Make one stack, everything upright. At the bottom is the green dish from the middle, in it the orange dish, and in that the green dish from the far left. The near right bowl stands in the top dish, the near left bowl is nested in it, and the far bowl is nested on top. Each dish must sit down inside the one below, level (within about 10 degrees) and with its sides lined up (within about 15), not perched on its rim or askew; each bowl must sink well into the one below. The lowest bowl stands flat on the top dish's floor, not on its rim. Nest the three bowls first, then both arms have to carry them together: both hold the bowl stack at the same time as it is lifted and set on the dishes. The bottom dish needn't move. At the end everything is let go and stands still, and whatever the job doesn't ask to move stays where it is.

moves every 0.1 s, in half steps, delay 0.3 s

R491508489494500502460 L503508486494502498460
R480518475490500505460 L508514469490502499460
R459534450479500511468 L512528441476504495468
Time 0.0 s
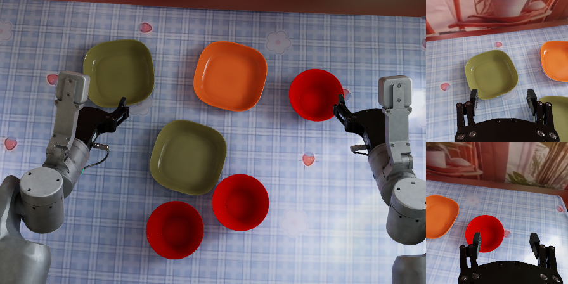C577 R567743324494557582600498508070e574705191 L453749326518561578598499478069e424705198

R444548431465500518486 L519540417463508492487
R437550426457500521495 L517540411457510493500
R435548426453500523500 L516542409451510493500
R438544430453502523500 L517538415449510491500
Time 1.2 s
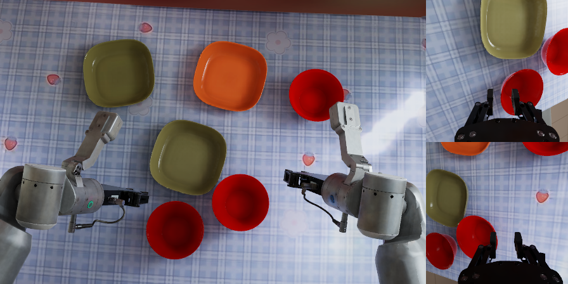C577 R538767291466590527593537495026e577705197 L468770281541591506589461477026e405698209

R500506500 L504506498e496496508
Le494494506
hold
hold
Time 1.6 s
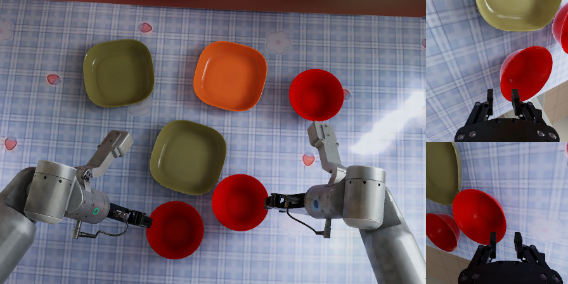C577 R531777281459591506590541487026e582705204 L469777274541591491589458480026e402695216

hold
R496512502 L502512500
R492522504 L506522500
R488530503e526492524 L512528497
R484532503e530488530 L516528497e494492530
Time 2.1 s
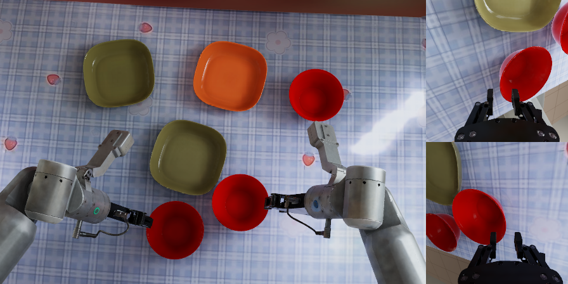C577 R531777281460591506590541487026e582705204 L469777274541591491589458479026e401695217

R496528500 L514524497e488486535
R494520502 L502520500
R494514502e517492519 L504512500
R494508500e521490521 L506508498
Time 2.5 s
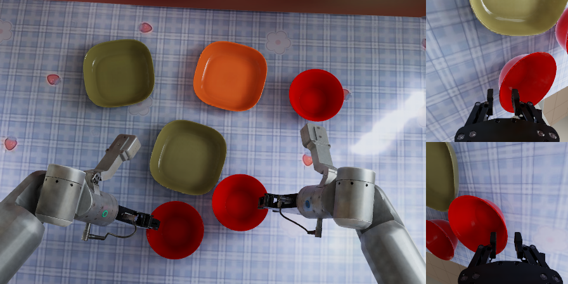C577 R528783282459591506590541487026e585703208 L471783273541591491588458480026e401695220

R504506500500498500475 L504504500498500500475e489486525
R500504500500498500475 L504502500498500500475e486482529
R500502500500500500486 L492502506502502504486
Re508496505 L496502502
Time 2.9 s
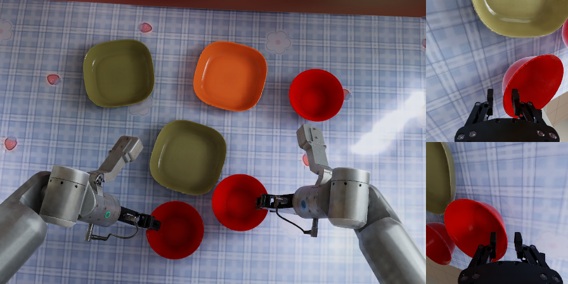C577 R527785282459591506590541487020e588702211 L472786272541591490588458480020e401694222

R505502490e518492501 L500500500
R513502481
R513502475
R510502473 Le491488515
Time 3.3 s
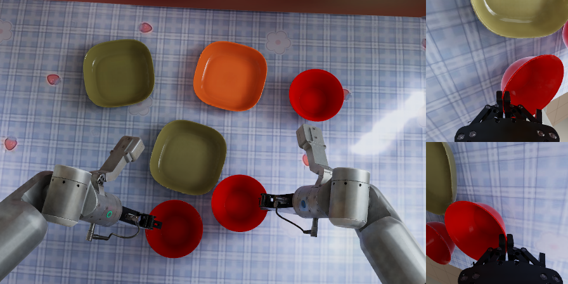C577 R527786282459591506590542487003e589702211 L472786273540591490589459479001e399692226

R507502484498500500515 Le489486519
R506500494498500500515e518490507 L496500502
R510484497500500500512e526484506
R520468499
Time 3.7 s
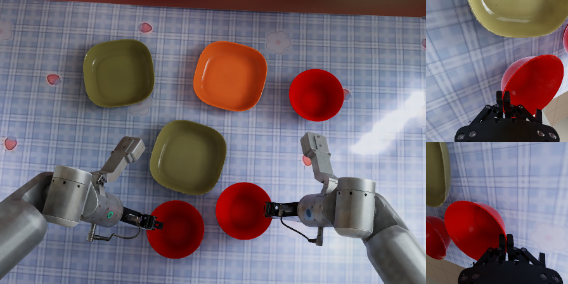C577 R529786279459591506590542487003e592700209 L473786272541591490589458480001e399691227

R538458530502508498500 L500486500
R560456556504514498500 L500472500e481478513
R574464588508518498509 L508446505e479474515
R578474599508522498509e520482539 L515426509
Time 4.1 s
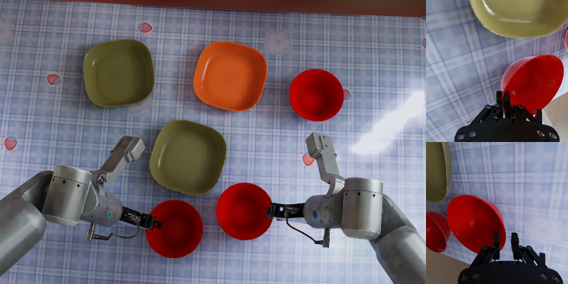C577 R532782278459591506590541486017e597697210 L472785273540591490589459479001e398690228

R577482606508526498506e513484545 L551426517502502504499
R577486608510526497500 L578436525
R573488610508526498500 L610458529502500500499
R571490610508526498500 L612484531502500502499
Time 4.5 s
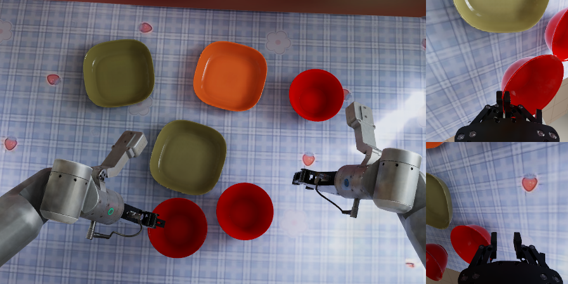C577 R547775295462591515588541476025e600695214 L475774273538592489589460480001e396688230

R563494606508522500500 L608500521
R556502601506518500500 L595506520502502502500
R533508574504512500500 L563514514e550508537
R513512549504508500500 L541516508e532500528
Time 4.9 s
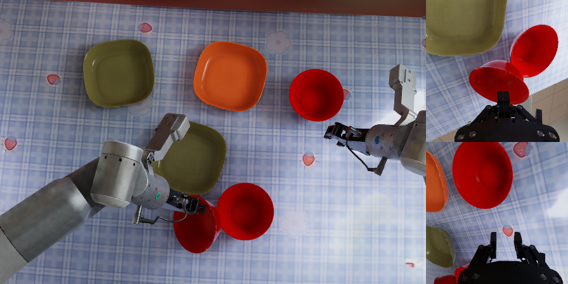C577 R561774314467591525584540464025e599693223 L492768278536593491590463480000e407693237

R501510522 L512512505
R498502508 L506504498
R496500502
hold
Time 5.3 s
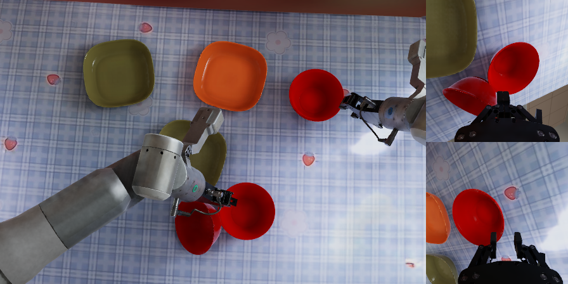C577 R569776329471590531581541458025e595692233 L506770282536593492591463479000e418696244

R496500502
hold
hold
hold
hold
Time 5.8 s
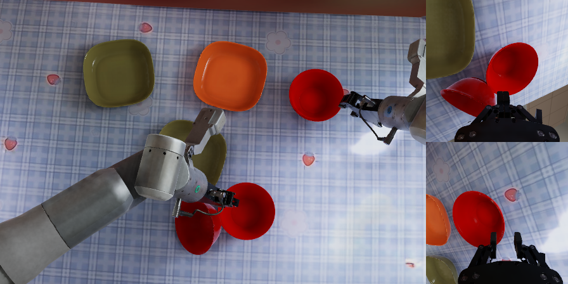C577 R569777329471590532581541457025e595692234 L507770281536593492591463478000e419696244

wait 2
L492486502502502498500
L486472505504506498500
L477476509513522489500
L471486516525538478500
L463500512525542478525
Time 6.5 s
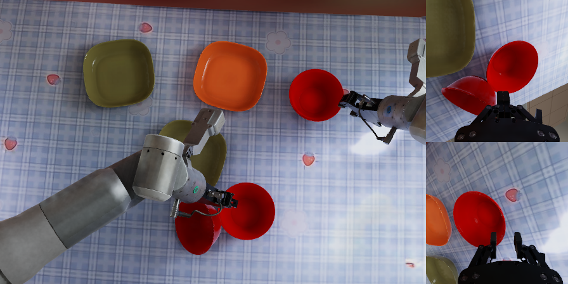C577 R569777330471590532580541457025e595692234 L506769281536593491590463477000e417695244

L464506504523542481525e441450514
L466506504525542482520e445442523
L465506510529544482500
L470506508527544480500
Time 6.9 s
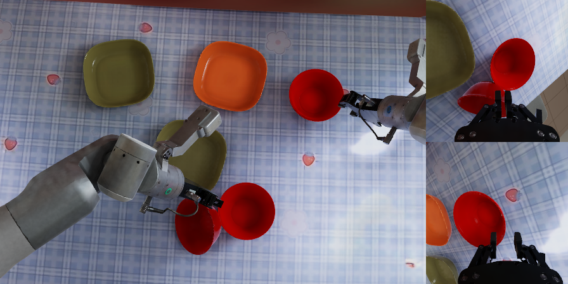C577 R569777330471590532580541457025e595692234 L502766283548587495573456448013e407690243

L468510508525542480500
L469510510525542480500
L468510508527542482500
L470512508527542482500
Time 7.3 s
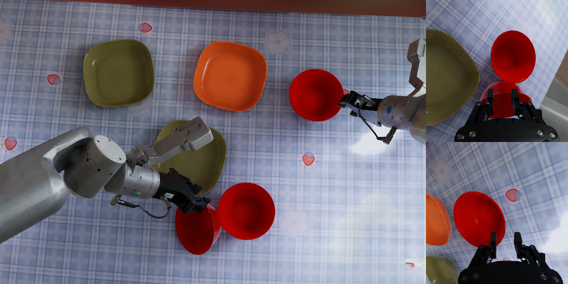C577 R569777330471590532580541457025e595692234 L497767284559581495548460422025e399681247

L472514508525542480500
L475516510525542480500
L476518507525542480500
L488524503523538483500
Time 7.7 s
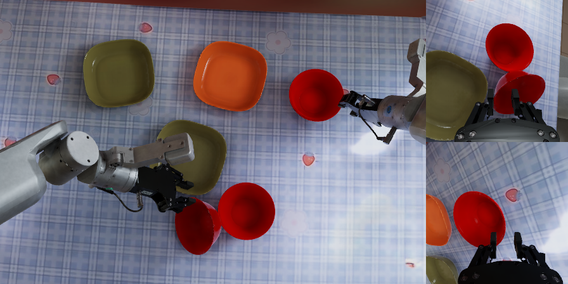C577 R569777330471590532580541457025e595692234 L491769286569571488510474404025e398677249

L500528500521534485500
L508518498509518491500
L504508498e512514497
L502502496
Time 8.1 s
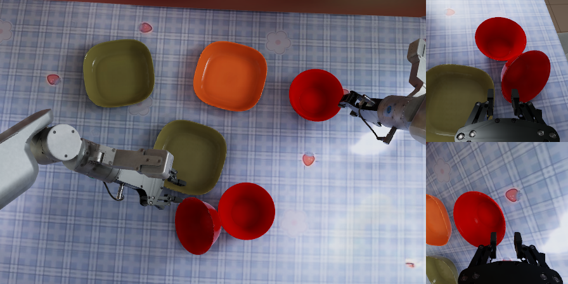C577 R569777330471590532580541457025e595692234 L487773287574563479478493403025e402679252

L504500500
hold
hold
L512508497
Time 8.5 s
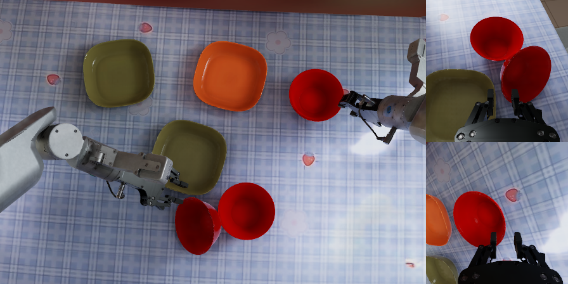C577 R569777330471590532580541457025e595692234 L487774286574562476473496404025e405681253

L520514493
L527518488502500498500
L527522488
L523520489
L517516489
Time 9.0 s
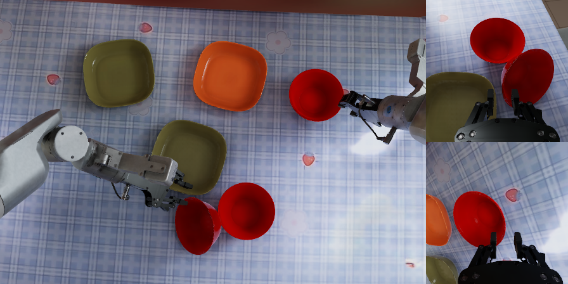C577 R569777330471590532580541457025e595692234 L490776286575562477473497404025e406682253

L511512491
L507510492
L504506494500500500475
L502504494500500500475
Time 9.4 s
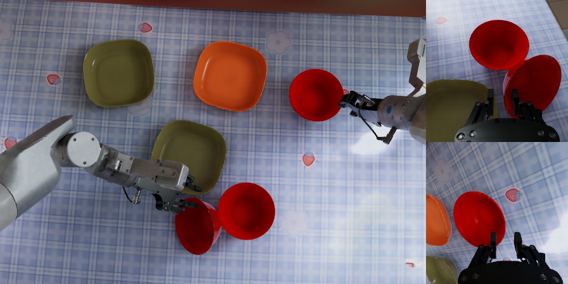C577 R569777330471590532580541457025e595692234 L494779285575562478474497404025e409685253

L502504494500502500486
L500502496
L500502494
L500502496
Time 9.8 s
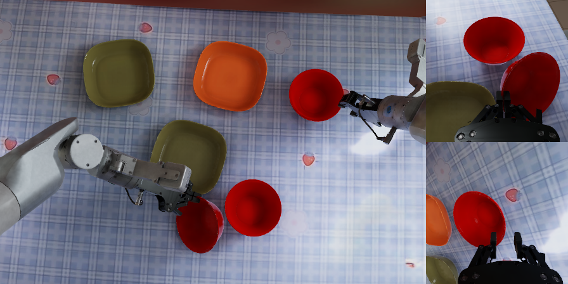C577 R569777330471590532580541457025e595692234 L495780285575562478474498404001e410685253

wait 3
L496488496
L492476495
L494460502491486511499
L500448506483472521499
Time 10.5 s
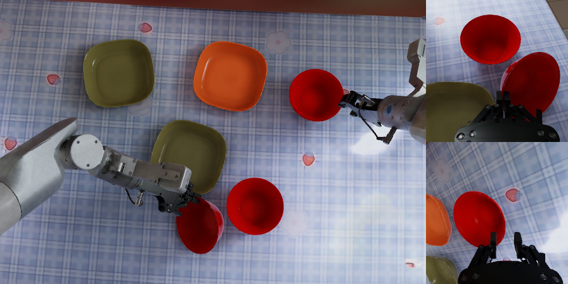C577 R569777330471590532580541457025e595692234 L495780284575562477473497404001e410685253

L519448513483468523499
L529458518483468523499
L537466518483470521499
L539472520483470523499
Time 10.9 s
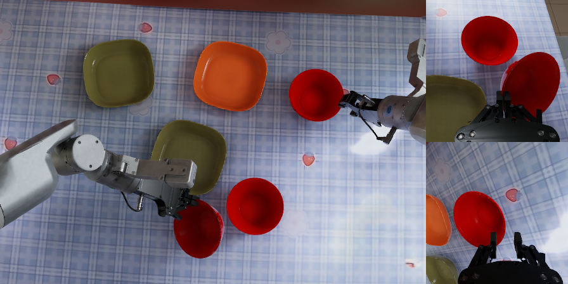C577 R569777330471590532580541457025e595692234 L495774282570568480487485402001e403681252

L543476517483470523499
L545476517483470521499
L545482517483470521499
L549486515481470521499
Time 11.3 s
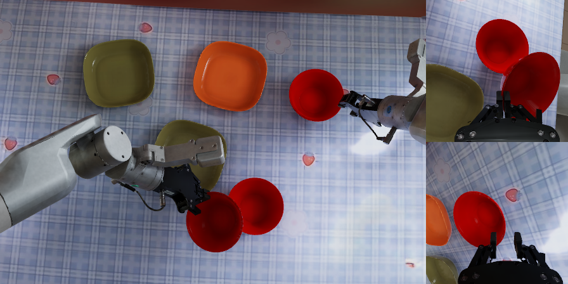C577 R569777330471590532580541457025e595692234 L500769285560579485515471405001e405681253

L551492515481470521499
L553498515481470521499
L541510510485476517500
L530518504489482511499
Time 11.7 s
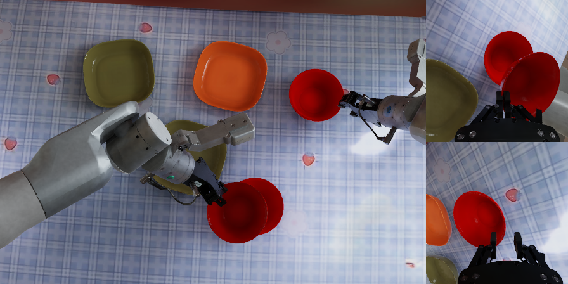C577 R569777330471590532580541457025e595692234 L508768287547587486541464416001e414686256

L512512501494490504499
L508500502e502494508
L502498506e495490510
L495500508
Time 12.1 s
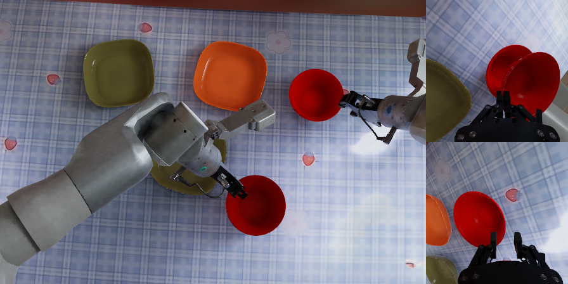C577 R569777330471590532580541457025e595692234 L514770289538591484558463427001e427692255

L496498506
L498498504
L500498502
hold
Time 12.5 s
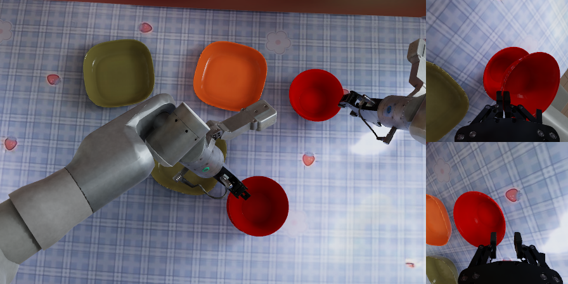C577 R569777330471590532580541457025e595692234 L515771289539591484558462428001e427692256

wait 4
L502512504
L502526504
R496510504 L500540498
R492522506 L500544496e511486519
R489530509 L500538496e509484521
